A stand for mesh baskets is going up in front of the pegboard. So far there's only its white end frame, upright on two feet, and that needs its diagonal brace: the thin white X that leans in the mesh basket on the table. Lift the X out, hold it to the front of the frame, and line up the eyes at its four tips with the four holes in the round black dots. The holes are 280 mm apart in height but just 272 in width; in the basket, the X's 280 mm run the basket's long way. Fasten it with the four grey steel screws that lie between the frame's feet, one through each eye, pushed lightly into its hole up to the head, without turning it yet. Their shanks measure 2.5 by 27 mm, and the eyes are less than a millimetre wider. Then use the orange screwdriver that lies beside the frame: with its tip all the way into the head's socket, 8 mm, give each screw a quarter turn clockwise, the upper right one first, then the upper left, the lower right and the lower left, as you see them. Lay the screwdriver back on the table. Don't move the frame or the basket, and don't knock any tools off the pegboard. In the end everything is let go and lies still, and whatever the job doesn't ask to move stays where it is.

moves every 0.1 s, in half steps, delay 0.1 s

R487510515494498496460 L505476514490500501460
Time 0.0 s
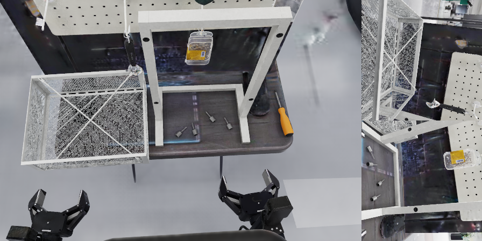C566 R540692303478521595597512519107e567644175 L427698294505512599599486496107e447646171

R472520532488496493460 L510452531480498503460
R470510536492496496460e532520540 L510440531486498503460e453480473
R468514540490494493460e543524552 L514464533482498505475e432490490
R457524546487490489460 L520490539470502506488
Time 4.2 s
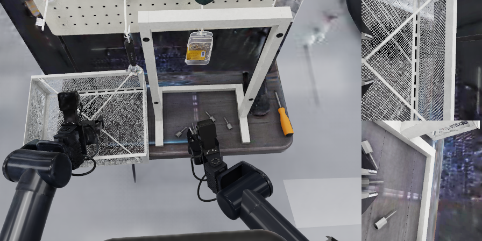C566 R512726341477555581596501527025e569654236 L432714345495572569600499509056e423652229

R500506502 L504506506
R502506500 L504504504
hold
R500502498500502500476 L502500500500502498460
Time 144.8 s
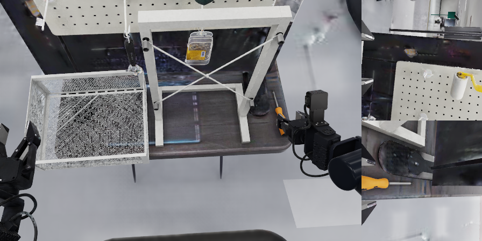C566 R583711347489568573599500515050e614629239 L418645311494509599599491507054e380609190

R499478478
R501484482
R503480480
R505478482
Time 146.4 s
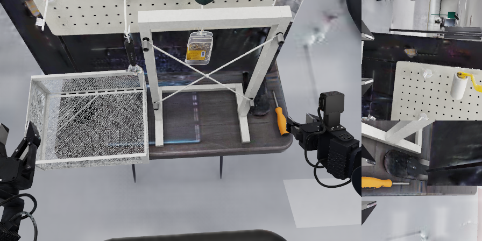C566 R584699339488568573599500516050e623619233 L418645311494509599599491507054e380609190

hold
hold
hold
hold
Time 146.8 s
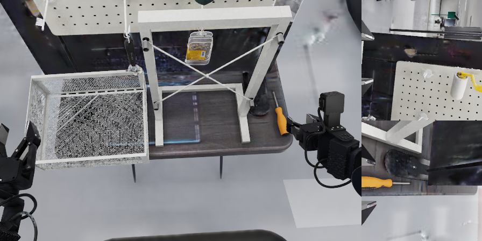C566 R584699339488568573599500516050e623619233 L418645311494509599599491507054e380609190

hold
hold
hold
hold
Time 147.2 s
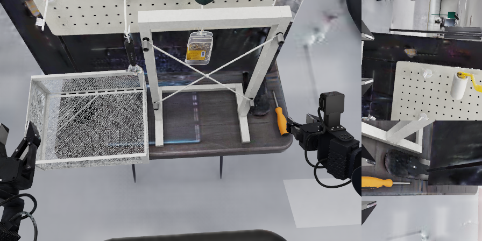C566 R584699339488568572599500516050e623619233 L418645311494509599599491507054e380609190

done
